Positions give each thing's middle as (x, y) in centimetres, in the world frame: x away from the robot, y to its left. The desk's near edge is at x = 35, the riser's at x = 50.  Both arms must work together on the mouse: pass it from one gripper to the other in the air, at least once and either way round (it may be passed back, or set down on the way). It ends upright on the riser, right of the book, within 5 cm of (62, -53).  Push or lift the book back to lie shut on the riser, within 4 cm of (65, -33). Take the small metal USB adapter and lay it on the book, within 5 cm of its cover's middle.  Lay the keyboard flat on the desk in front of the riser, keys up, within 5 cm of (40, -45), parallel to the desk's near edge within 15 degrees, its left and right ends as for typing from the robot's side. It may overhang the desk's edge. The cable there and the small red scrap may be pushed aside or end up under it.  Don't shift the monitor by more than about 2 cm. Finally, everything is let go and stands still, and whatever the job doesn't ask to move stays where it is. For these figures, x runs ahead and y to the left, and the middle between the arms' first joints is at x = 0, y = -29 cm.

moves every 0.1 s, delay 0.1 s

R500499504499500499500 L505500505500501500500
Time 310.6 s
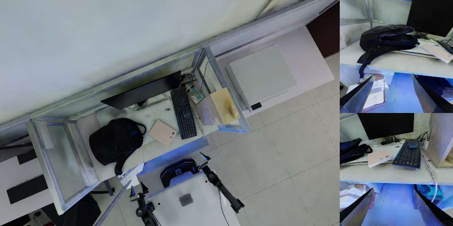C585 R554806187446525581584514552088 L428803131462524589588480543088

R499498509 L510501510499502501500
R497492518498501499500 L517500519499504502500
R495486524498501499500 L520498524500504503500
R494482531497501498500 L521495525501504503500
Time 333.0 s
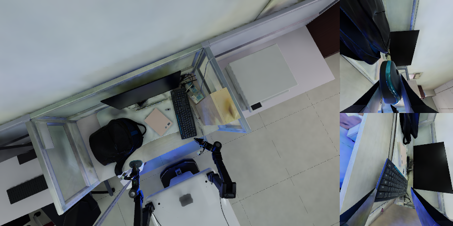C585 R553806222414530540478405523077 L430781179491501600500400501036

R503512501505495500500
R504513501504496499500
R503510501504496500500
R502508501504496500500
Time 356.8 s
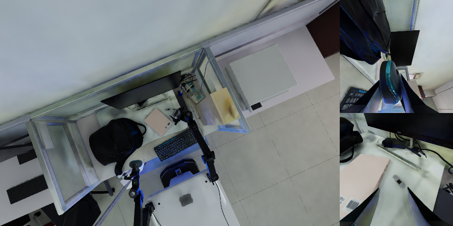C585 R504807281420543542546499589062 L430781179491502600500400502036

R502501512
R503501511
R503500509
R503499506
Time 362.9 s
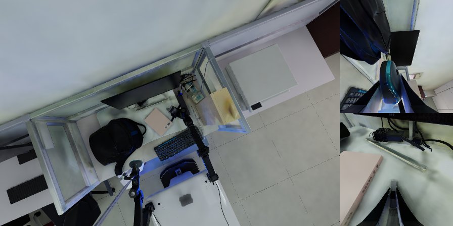C585 R499815287424549542550503587013 L430781179491502600500400502036

R479457478506499505490
R470470472507499505490
R474477480507499505490
R475475482507500506490
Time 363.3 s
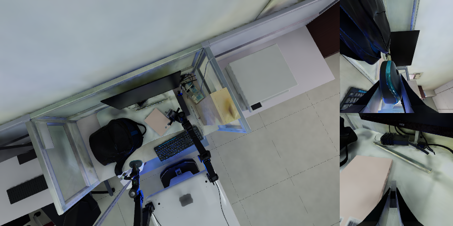C585 R491811276424550542550503586013 L430781179491502600500400502036

R475474480507501506490
R476472483507501507490
R471474479507500507490
R474476480507500506490
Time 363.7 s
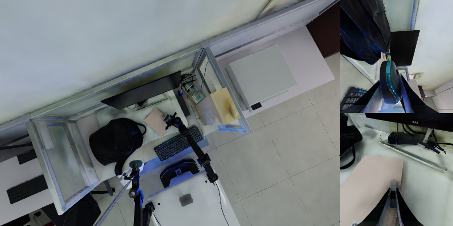C585 R485812268426550546554502584013 L430781179491502600500400502036

R477477483506501506490
R482475491506500507490
R487479497506499507490
R489484499506499507490
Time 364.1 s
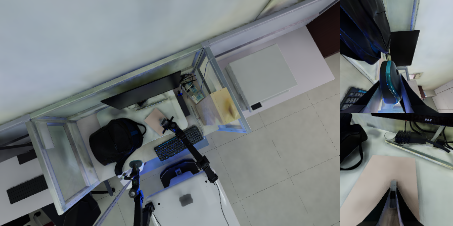C585 R481813262427550547555501583014 L430781179491502600500400502036

R490486500506499506490
R489485500506498506490
R490487499505498506490
R491489500504497505490
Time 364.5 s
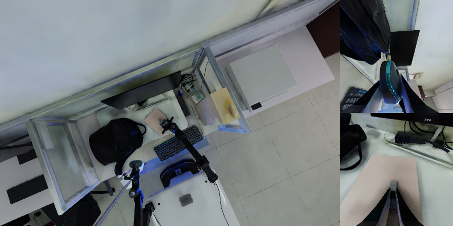C585 R480814262427547550556500583014 L430781179491502600500400502036

R491492499503497505490
R491495499503497504490
R492497499503497504490
R493496498502498504490
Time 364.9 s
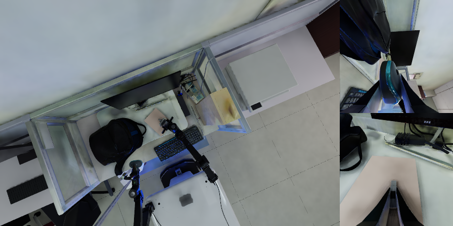C585 R480814263426545550556499583014 L430781179491502600500400502036

R493496498502498503490
R493496498501498502490
R493496498501497502490
R493496497501497502490
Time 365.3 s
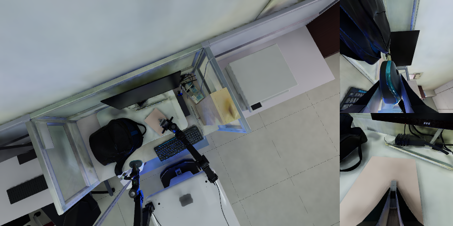C585 R480814263426544551556499583014 L430781179491502600500400502036

R494496497501497502490
R494496497501498502490
R495496497501498502490
R496496498
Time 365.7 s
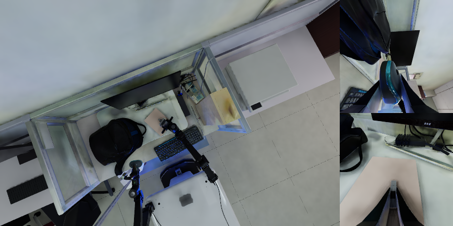C585 R479814262425544550555499583014 L430781179491502600500400502036

R498496499
R499497500
R500497501
R500497501
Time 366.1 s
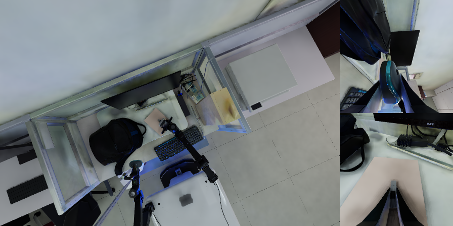C585 R478814262424543549554500584014 L430781179491502600500400502036

R500497501
R500498501
R500497501
R500498501
R500498501
R500498501
R500498501
R500498501
R500498501
hold
R500499501500500500526
R500499501500500500526
R500499501500500500519
hold
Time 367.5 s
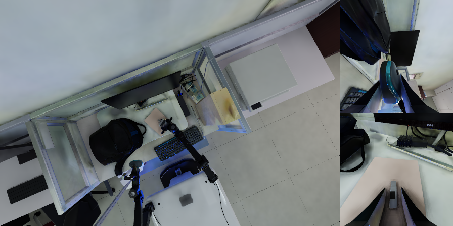C585 R478814262424543549554500584037 L430781179491502600500400502036

hold
hold
hold
R502492499 L509500505500503501490
R503483498 L519500510500507501490
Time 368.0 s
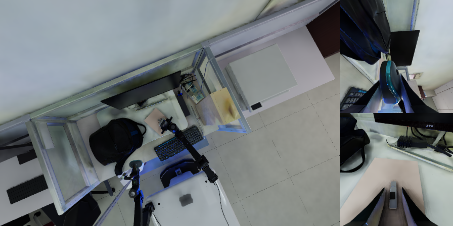C585 R478814262424543549554500584038 L430781179491502600500400502036

R505472496 L529499515500510501490
R506462496 L535498518500513501490
R506462496 L535499518500513500490
R512469490499501499507 L535501517500513500490
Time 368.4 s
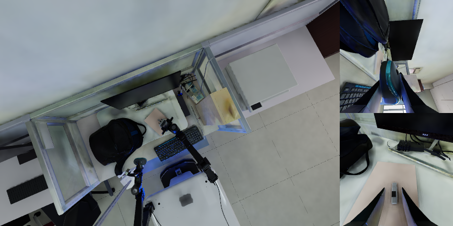C585 R480803261424543549554500584038 L441781186505502600501400502036

R518473484498501497507 L536502518500513500490
R520476482498502497500 L535500517501513501490
R524481480498502496509 L535498517501513501490
R527487478497503495509 L536497517501513501490
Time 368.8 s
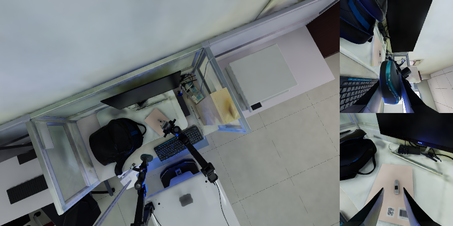C585 R487794254426547549555501583047 L454782193521503598501400502036

R527488478497503494505 L536499516501513501490
R527487477497503494510 L536501516500513500490
R528488476497503494509 L536501517500513500490
R528489477497503494505 L535500516500513501490
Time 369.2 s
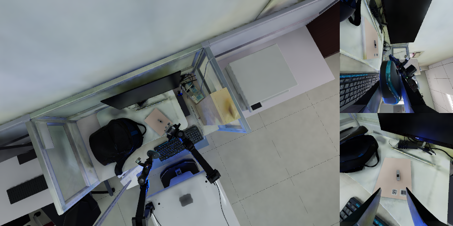C585 R496788245431554548558501582059 L467782200536501593501400501036

R528489477497503494509 L535501516499513501490
R529490476497502494509 L536502516499513501490
R528490477497502494505 L536502515500513500490
R528490477497503494510 L535502515500512500490
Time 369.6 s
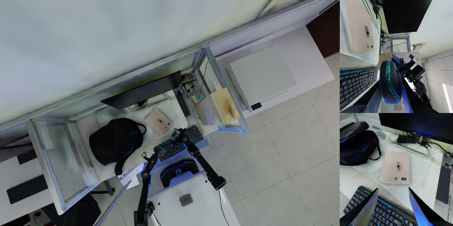C585 R506782236435559548560501580067 L480783207550502586501400501036

R528491475496503494509 L533501517500511500490
R528491476496503494505 L532501517500510501490
R528491476496503494510 L530502517499508501490
R529492475496503494509 L530503519499507500490
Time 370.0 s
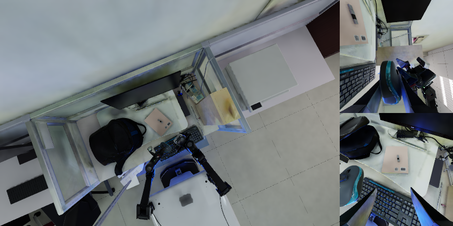C585 R516777226441565547562500578080 L491783214560502580502400501036

R528492475496502494505 L528503519499506500490
R518497485497502495500 L527503520499505500490
R509502494499501497500 L525502521500503500490
R503504499 L522502519
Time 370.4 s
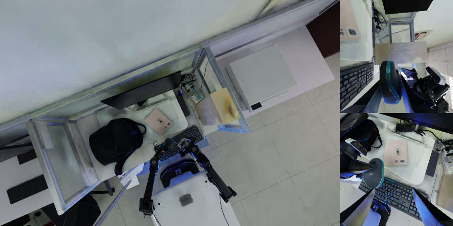C585 R522774220444569546564500577084 L502784222565501576501400500036

R502502500 L513502511
L509500510
L509499511
L510500510
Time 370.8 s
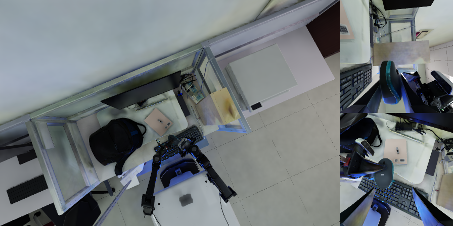C585 R523774220445569546564500577084 L506785227565501576501400500036

L510501508
L508500507
L507499506
L507499506
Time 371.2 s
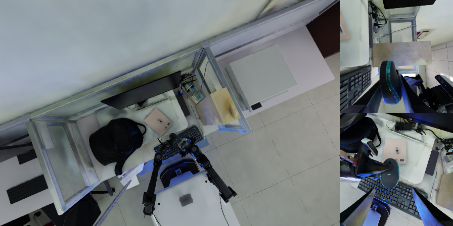C585 R523775220445569546564500577084 L509786230565502576501400501036

L507499506
L507500505
L505499503
L503499501
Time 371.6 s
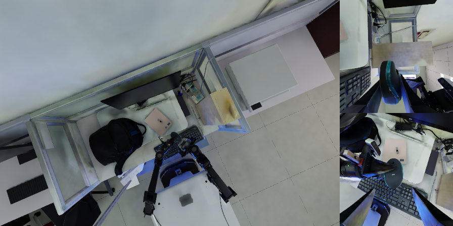C585 R523775220445569546564500577084 L510786232565502576502400501036

L502498500
L502498500
L501498500
L502498500
L501498500
L501498500
hold
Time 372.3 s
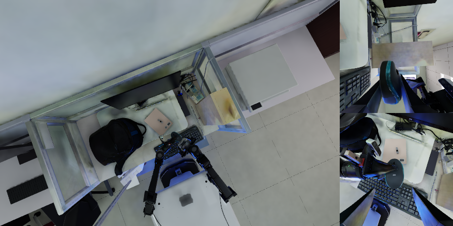C585 R523775220445569546564499577084 L511786232565502576502400501036

hold
R497505503
R493510506
R489516509499499500500
R488519509
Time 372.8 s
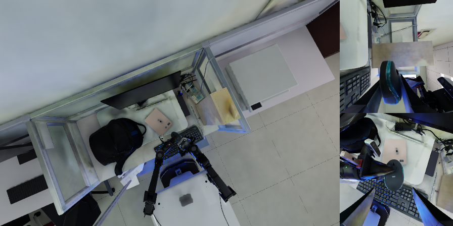C585 R521777222445569547564499577084 L511786232565502576502400501036

R488517508500498500500
R492509504
R493507504
R493508504
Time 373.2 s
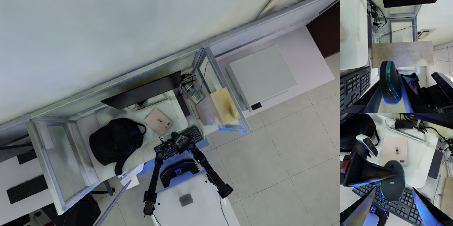C585 R519782225445569546563499577084 L511786232565502576502400501036

R492510503
R493509502
R494507503
R495508503499499500500
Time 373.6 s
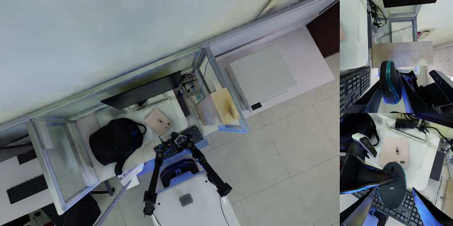C585 R517785226444569546563499578084 L511786232565502576502400501036

R495508503
R495506502
R496503500
R497501499
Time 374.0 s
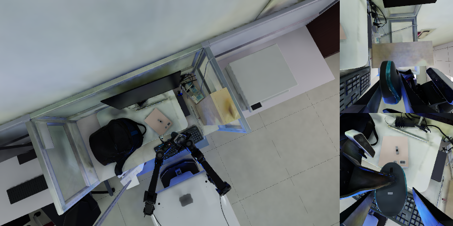C585 R516786227445570546563499578084 L511786232565502576502400501036

R497501499499499500460
R498501499499499500460
R498501499499499500470
R500501500500500500483
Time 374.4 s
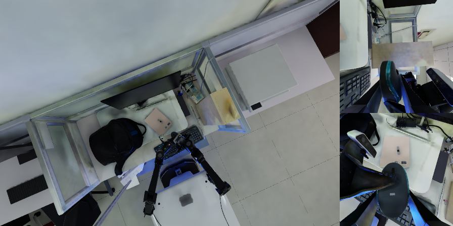C585 R515787227444570545562500579058 L511786232565502576502400501036

R500501501500500500483
R500500501500500500483
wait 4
L500500500500501500529
L501500499500501500529
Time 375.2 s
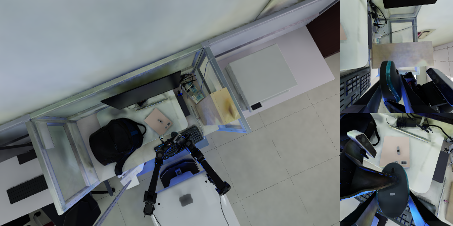C585 R515787227444570545562500579058 L511786232565502576502400501043

L500501499500501500521
L500502500
hold
hold
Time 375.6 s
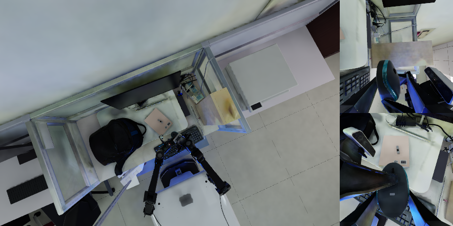C585 R515787227444570545562500578058 L511785232565502576502400501064

hold
L494502494
L489502488
L481499479
L476494474
L483493481
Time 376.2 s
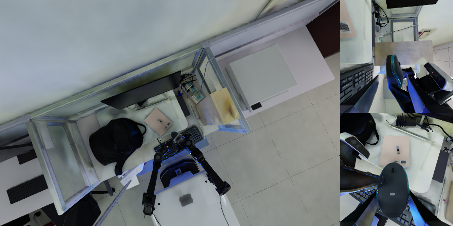C585 R515787227444570544562500579058 L504787225565503576502400502064

R501503509500503500490 L483495480
R502507518500505500490 L481498474
R503508518500505499490 L484497480
R505512524499508499490 L484496484
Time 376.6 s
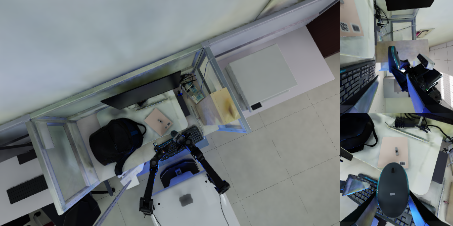C585 R516789231445570546564500577058 L497786217565502576502400501064

R505513532499510499490 L484498481
R506516536499511499490 L484498478
R507517536499512498490 L482497478
R506516537499512499490 L482498478
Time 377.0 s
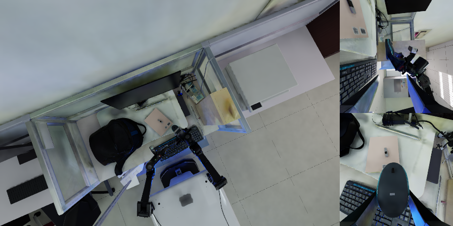C585 R517793241451571551572500570058 L491786210565502576502400501064

R505515536499511499490 L482499479
R507516536499511499490 L490499487
R508516537499512498490 L497498495
R507517535499512498490 L501499499
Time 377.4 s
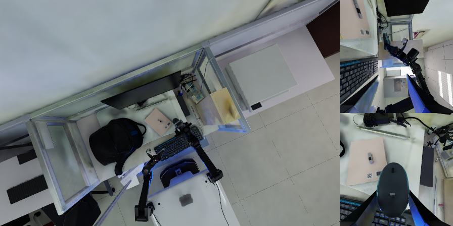C585 R518799257459572556581500559058 L486786204565501576502400500064

R507522530498510499490
R507525524498509499490
R506521519499507499490
R504518512500505499490
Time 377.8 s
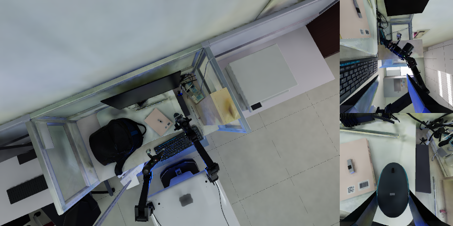C585 R520807266466574558586500550058 L486786204565501576502400500064

R503516508501503499490
R503516505
R504514503
R504512502
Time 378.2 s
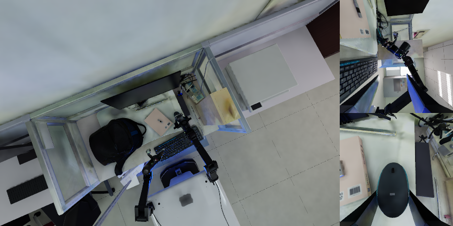C585 R519811267466573560587500549058 L486786204565501576501400500064

R503511502
R503513502
R504514501
R504513501
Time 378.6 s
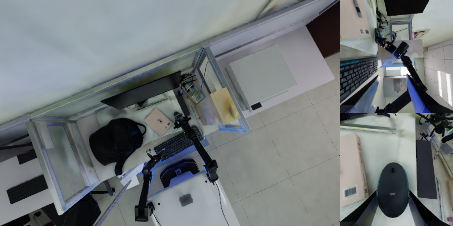C585 R519813268466573560587500549058 L486786204565501576501400501064

R503512501
R503509502
R504506501
R504505501
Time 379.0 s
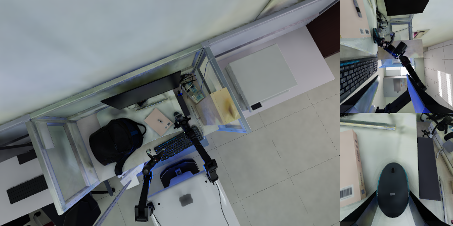C585 R519816268466573560587500549058 L486786204565501576501400501064

R504504501
R504504501
R504504501
R503504500
R502503500
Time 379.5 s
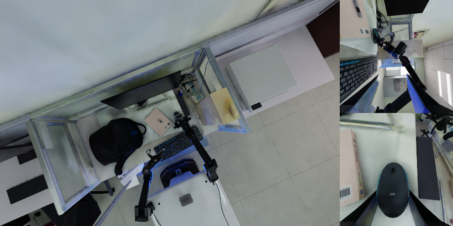C585 R520816268467573560588499548058 L486786204565501576501400501064

hold
hold
hold
hold
R500500500500500500525
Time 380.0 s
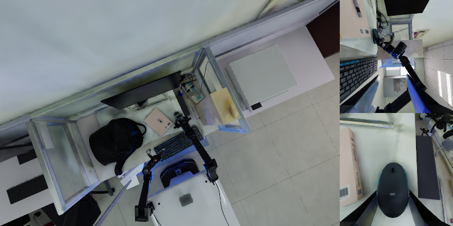C585 R520817268468573560588499548058 L486786204565501576501400501064

R500501500500500500525
R500500500500500500517
hold
hold
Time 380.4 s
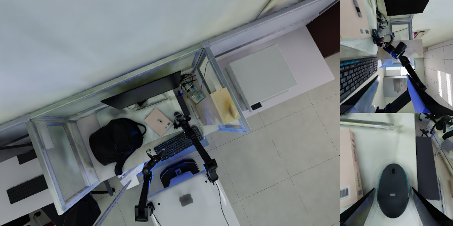C585 R520816268468573561588499548081 L486786204565501576501400501064

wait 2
R501495497
R503489496
R506477491
R508466487
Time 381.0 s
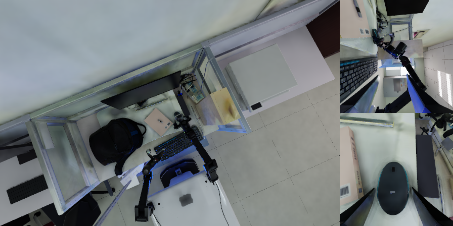C585 R521814266468574559588499548081 L486786204565501576501400501064

R513463479
R517466471
R520469467
R520469467
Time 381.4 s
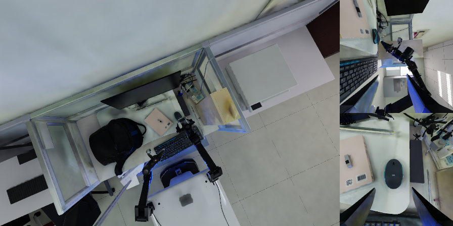C585 R527801257468573560588499547081 L486786204565501576501400501064

R512481480
R504493493
R500502498
R500501498
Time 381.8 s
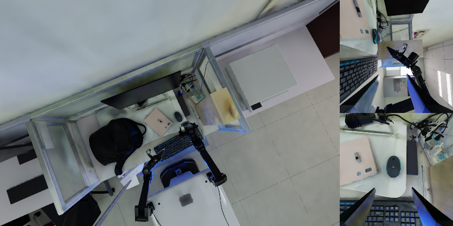C585 R530795252468573561588499547081 L486786204565501576501400501064

hold
hold
hold
hold
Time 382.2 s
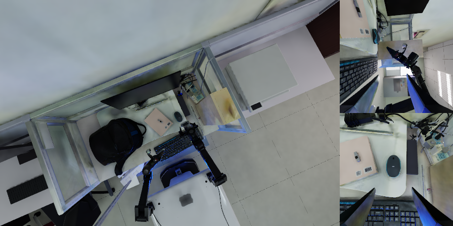C585 R530796252468573561588499547081 L486786204565501576501400501064

hold
hold
hold
hold
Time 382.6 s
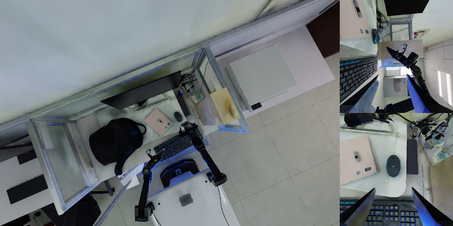C585 R530796252468573560588499547081 L486786204565501576501400501064

hold
hold
hold
hold
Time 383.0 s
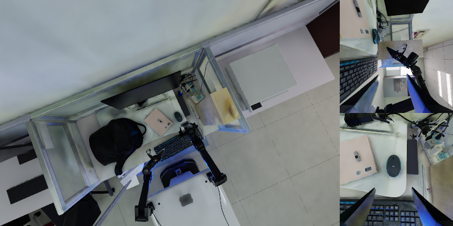C585 R530796252468573560588499548081 L486786204565501576501400501064

hold
hold
hold
hold
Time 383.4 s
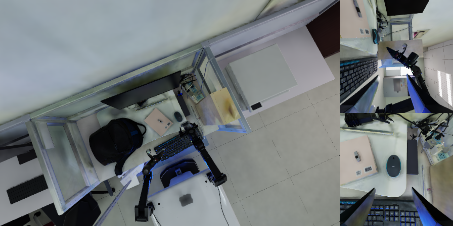C585 R530796252468573560588499548081 L486786204565501576501400501064

done
